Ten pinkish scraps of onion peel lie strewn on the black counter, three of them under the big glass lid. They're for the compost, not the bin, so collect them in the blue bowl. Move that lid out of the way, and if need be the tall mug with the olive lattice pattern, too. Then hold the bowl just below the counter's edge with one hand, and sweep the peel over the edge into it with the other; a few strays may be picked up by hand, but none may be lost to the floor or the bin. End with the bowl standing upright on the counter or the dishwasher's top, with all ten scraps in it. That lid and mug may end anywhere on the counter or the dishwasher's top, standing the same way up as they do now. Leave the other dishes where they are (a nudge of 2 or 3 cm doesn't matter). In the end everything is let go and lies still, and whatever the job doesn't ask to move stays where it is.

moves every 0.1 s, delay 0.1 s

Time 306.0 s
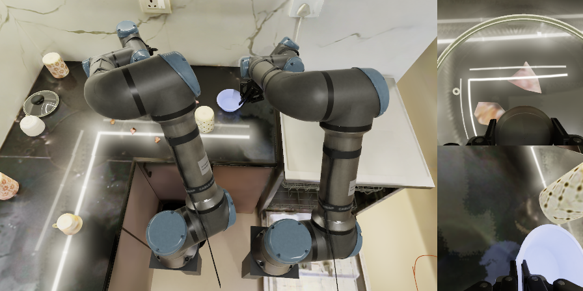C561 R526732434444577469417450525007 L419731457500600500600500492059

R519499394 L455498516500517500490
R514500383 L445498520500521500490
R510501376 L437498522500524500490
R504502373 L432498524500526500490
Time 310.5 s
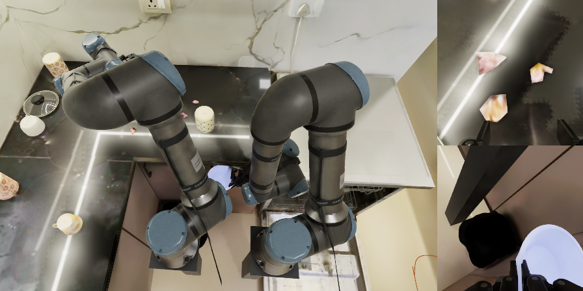C561 R514760351438577485427450547007 L414729445523597511550498414072

L613515430507511487500
L613515430507511486500
L613515430507511486500
L605514434507511487500
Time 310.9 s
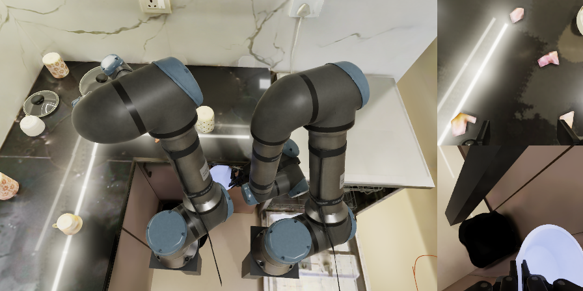C561 R514760351438577485427450547007 L441733429534593514541498409072

L598513439507510488500
L574516453505508491500
L554519466504506493500
L533516478502503496500
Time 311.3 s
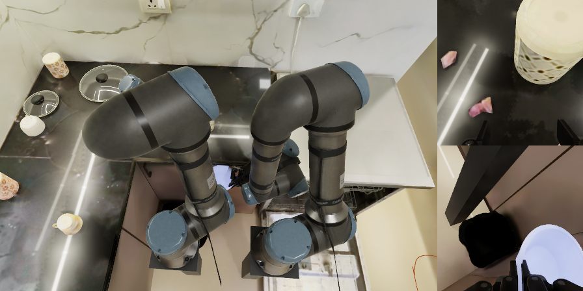C561 R514760351438577485427450547007 L462735416544589516534500406072

L519512487501502497500
L511508493
L506505496
L504504497
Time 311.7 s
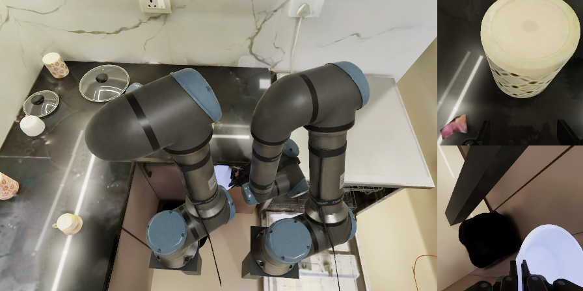C561 R514760351438577485427450547007 L469738411547587516532501405072

L503503498
L502503498
L502502499
hold
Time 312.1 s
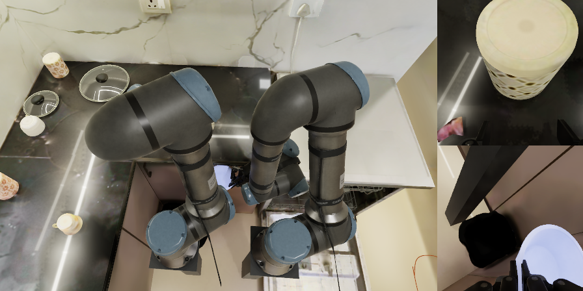C561 R514760351438577485427450547007 L470739411548586516531500405072

hold
hold
hold
hold
L505499502500500501461
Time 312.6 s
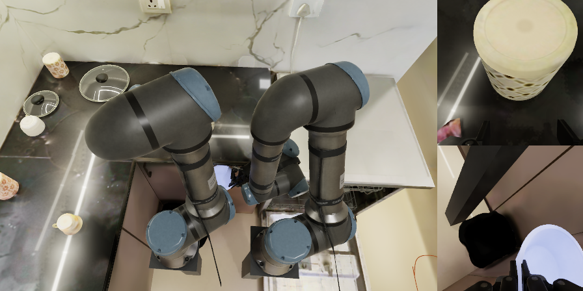C561 R514760351438577485427451547007 L471739410548586516531500405072

L511499504500500501461
L519499506500500501461
L524499508
L532500511500500500476
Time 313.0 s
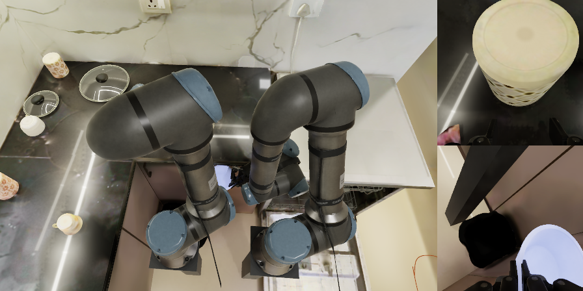C561 R514760351438577485427451547007 L472739411548587516531500405057

L538500513500500500491
L545500516
L551500518
L556499520
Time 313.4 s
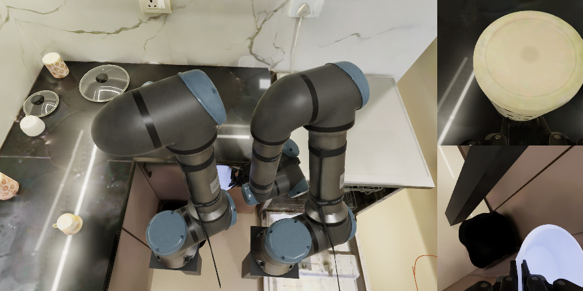C561 R514760351438577485427451547007 L482739414547587516531500405032

L558499520
L560499521
L561499521
L554500519
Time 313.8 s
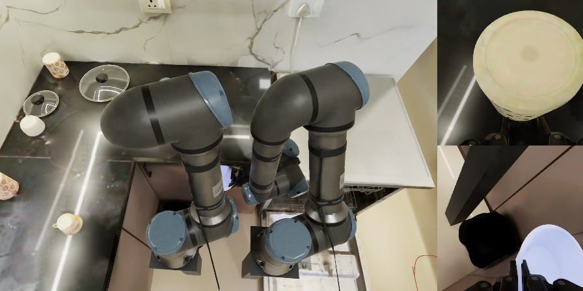C561 R514760351438577485427451547007 L494739418547587516531500405032

L547500516
L532500511
L520500507
L510500504
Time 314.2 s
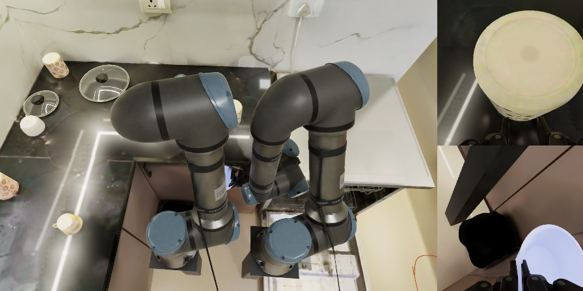C561 R514760351438577485427451547007 L506739422548587516531500405032

L505500503
L502500502
hold
hold
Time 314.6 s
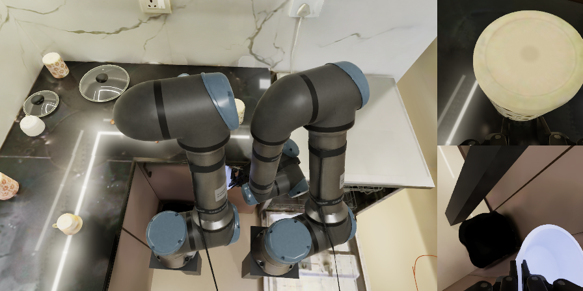C561 R514760351438577485427451547007 L509739423547587516531500405032

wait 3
L492499497498500506500
L486498495496500513500
L464495488491503530500
L444492482487507545500
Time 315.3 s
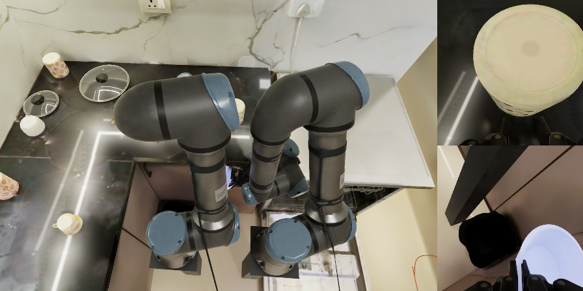C561 R514760351438577485427451547007 L507740423543589514531500405032

L419493475491523544500
L399492471495538539500
L386493468499556528500
L381495467500568518500
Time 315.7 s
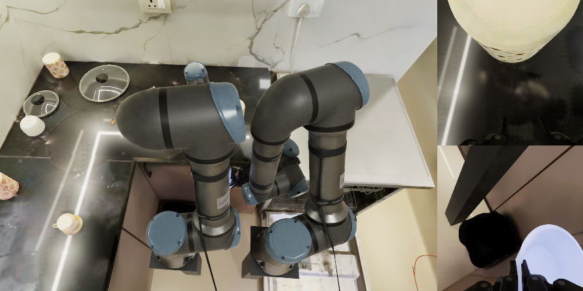C561 R514760351438577485427451547007 L490739418512599503515502401032

L407498472499557511500
L417501474499556506500
L424504476500555503500
L440511481500543501500
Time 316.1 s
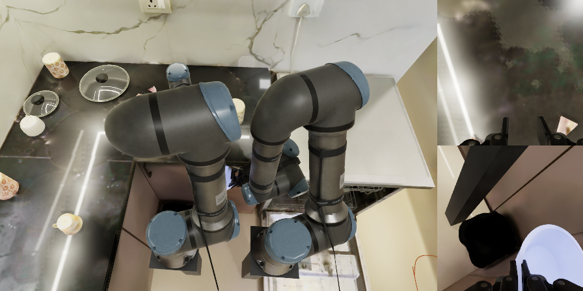C561 R514760351438577485427451547007 L466738411501600500467500406032

L455517486500530500500
L472515491500518500500
L485512494500509500500
L493508496500505500500
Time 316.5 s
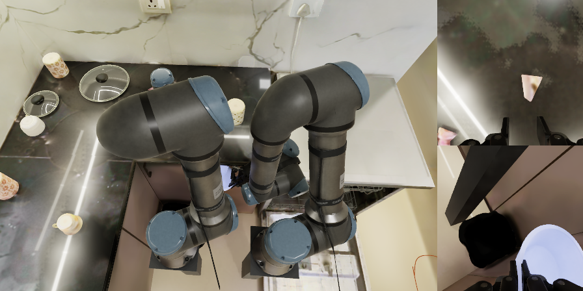C561 R514760351438577485427451547007 L454741408500600500441500419032

L497505498
L499503498
L500502499
hold
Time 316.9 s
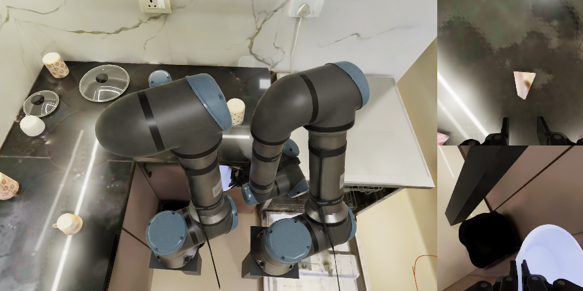C561 R514760351438577485427451547007 L453742408500600500439500421032

hold
hold
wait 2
L506500495500499500485
L511501490500499500485
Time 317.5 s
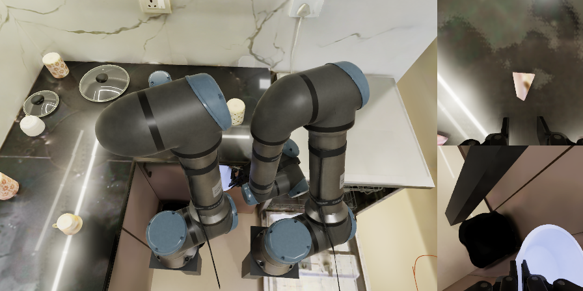C561 R514760351438577485427451547007 L453743407500600500438500421032

L523501481500497500485
L534500473500496500490
L551500462500491500500
L566499453500487500500
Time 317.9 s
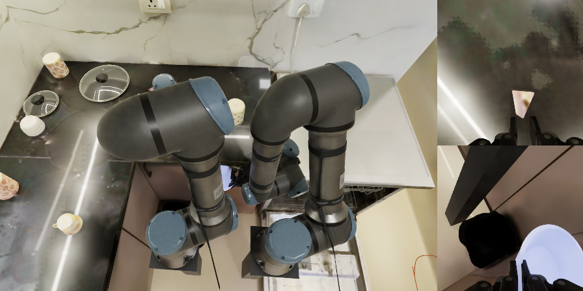C561 R514760351438577485427451547007 L457743403500600500440500420017

L578499448500492500500
L586499445500498500500
L587500444500510500500
L587500444501521500500
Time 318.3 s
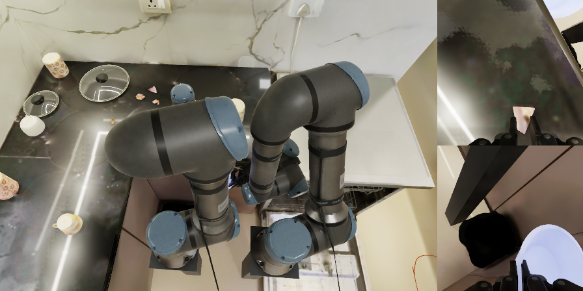C561 R514760351438577485427451547007 L475743391500600500446500416017

L578500446501529500500
L569500448501535500500
L556499453500536500500
L545499457500536500500
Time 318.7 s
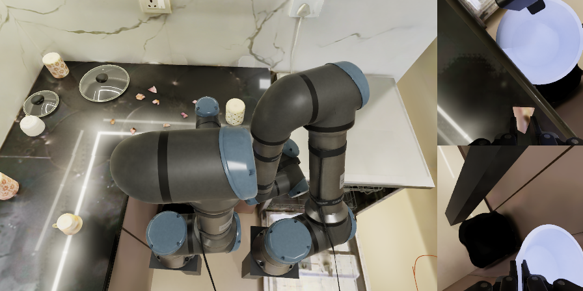C561 R514760351438577485427451547007 L494743378500600500429500429017

L533499465500530500500
L524500470500524500500
L515500480500516500500
L509500487500510500500
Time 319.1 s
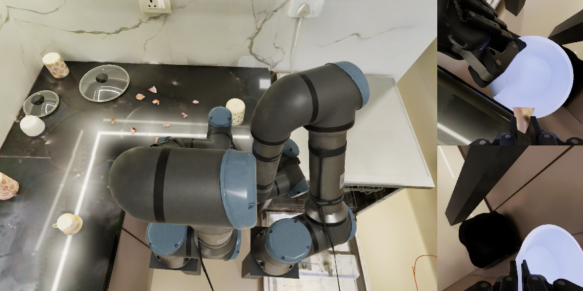C561 R514760351438577485427451547007 L503743369500600500413500450017

L505499493500506500500
L503499497
L501499499
hold
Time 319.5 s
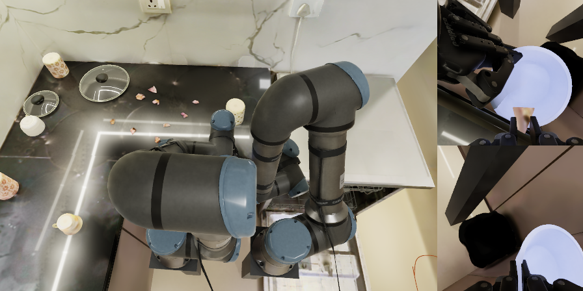C561 R514760351438577485427451547007 L505743367500600500410500456017

hold
hold
L500498500501499500515
L500496500501499500515
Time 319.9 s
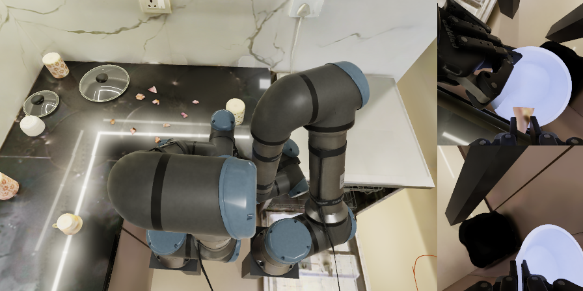C561 R514760351438577485427451547007 L505743367500600500410500456017

L491490505500499500515
L481485510500498500515
L458484522500496500500
L438484533500494500500
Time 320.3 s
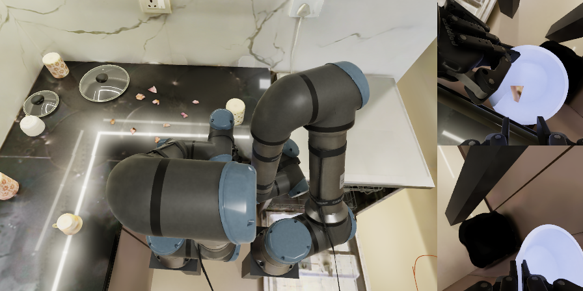C561 R514760351438577485427451547007 L503741367500600500410500456032

L419489542500491500500
L405493548500489500500
L397496552500488500500
L393498553500487500500
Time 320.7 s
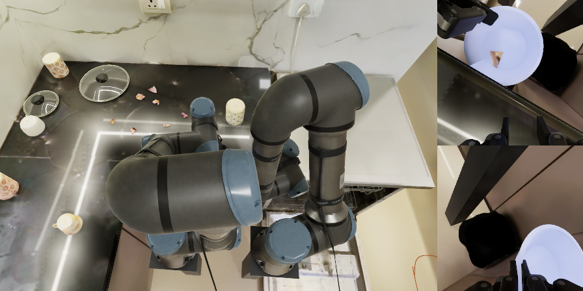C561 R514760351438577485427451547007 L489738375500600500413500451032

L391499554500486500500
L390500554500486500500
L390500554500486500500
L390501554500486500500
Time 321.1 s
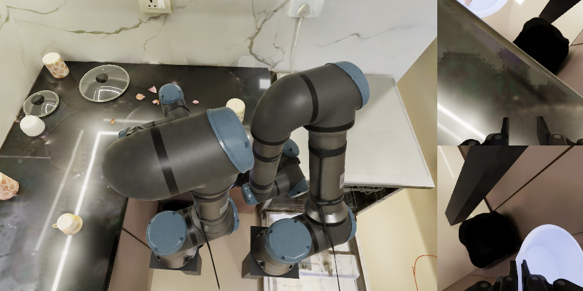C561 R514760351438577485427451547007 L461738390500600500419500441032

L401504548500487500500
L413506542500489500500
L436513530500492500500
L455518521500495500500
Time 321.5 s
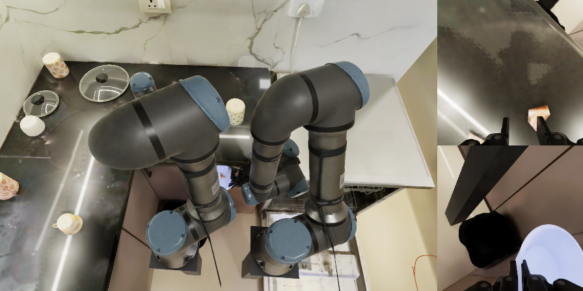C561 R514760351438577485427451547007 L437738402500600500426500433032

L473516513500497500500
L484512508
L491507504
L495504502
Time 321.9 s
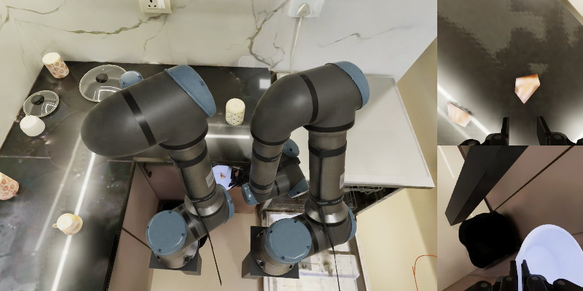C561 R514760351438577485427451547007 L429742406500600500428500431032

L497502501
L498501501
hold
hold
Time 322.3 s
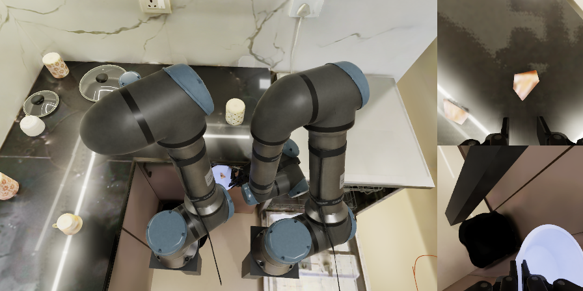C561 R514760351438577485427451547007 L428743406500600500428500430032

hold
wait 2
L506500494500500500486
L510501488500500500486
L519501478500493500486
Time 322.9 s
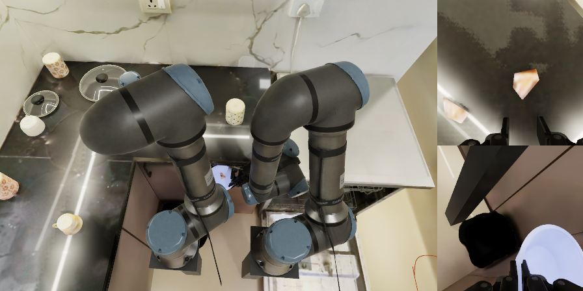C561 R514760351438577485427451547007 L428743406500600500428500430032

L525501470500487500490
L532501465500466500500
L536501461500449500500
L550501462500438500500
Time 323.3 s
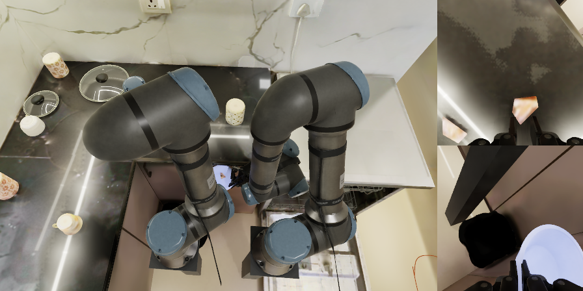C561 R514760351438577485427451547007 L433743400500600500437500422018

L563501463500434500500
L581500471500448500500
L594500478500462500500
L602500486500491500500
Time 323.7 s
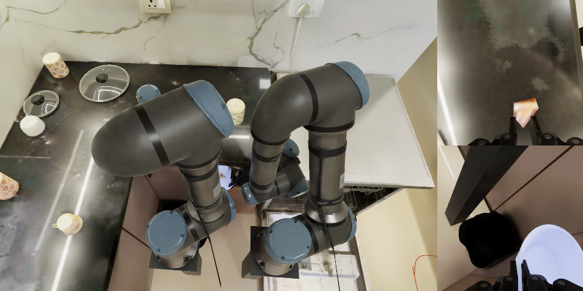C561 R514760351438577485427451547007 L448743392500600500483500401018

L605500492500515500500
L601500491500539500500
L596500489500557500500
L590500478500566500500
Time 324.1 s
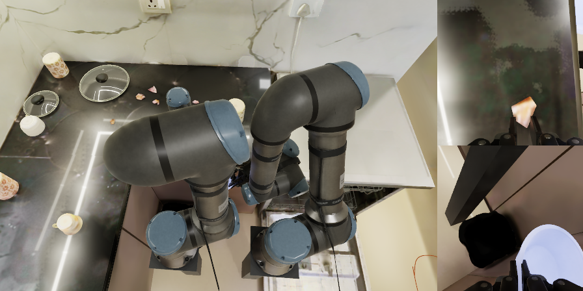C561 R514760351438577485427451547007 L472743389500600500478500402018

L586501469500570500500
L574501461500566500500
L564501457500562500500
L551501456500557500500
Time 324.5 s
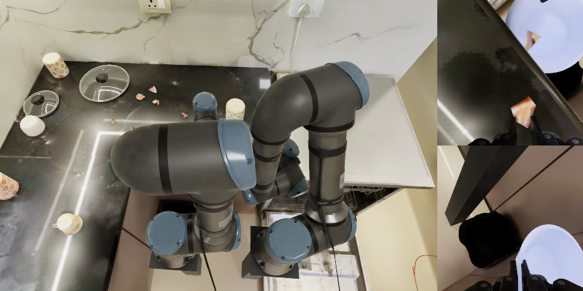C561 R514760351438577485427451547007 L493743383500600500430500429018

L540500458500552500500
L529500463500542500500
L520500468500532500500
L513500478500521500500
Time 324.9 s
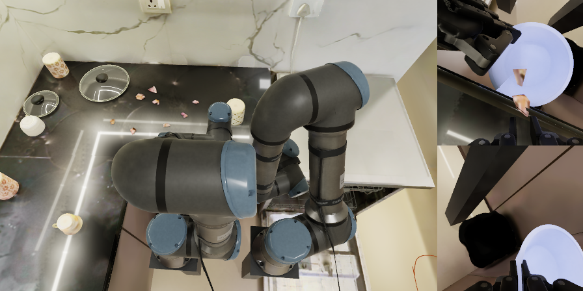C561 R514760351438577485427451547007 L503743373500600500406500465018

L507501486500513500500
L504501492500507500500
L502501495500503500500
L501500497
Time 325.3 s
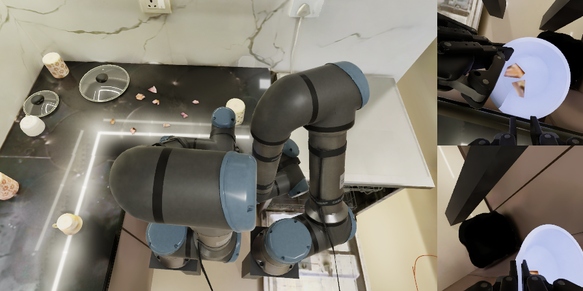C561 R514760351438577485427451547007 L506743369500600500402500478018

hold
hold
hold
hold
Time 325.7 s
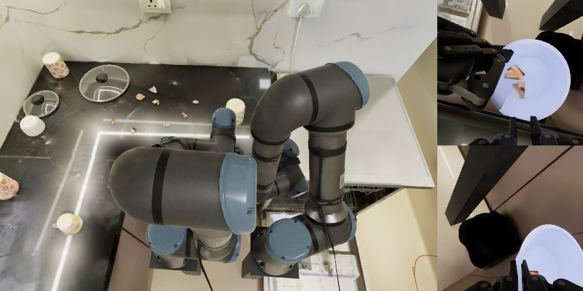C561 R514760351438577485427451547007 L506743369500600500402500479018

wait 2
L495496505500501500514
L490491510500501500514
L473485526500503500514
L459481540501505500514
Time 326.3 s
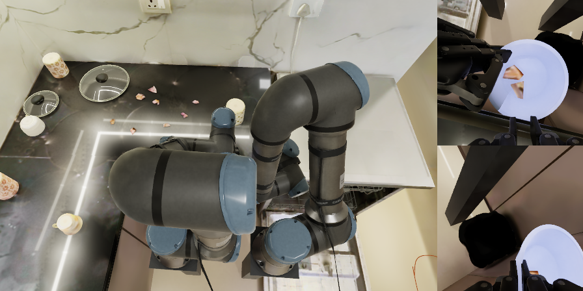C561 R514760351438577485427451547007 L505743369500600499402500479018

L441484556501508500500
L428488568501511500500
L419493576500513500500
L414497580500514500500
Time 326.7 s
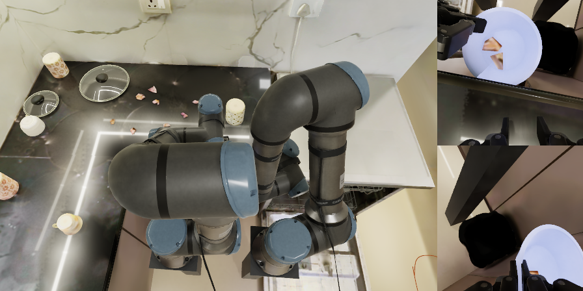C561 R514760351438577485427450547007 L493739381500600500401500485032

L411499582500515500500
L410500583500515500500
L409500583500516500500
L409500583500516500500
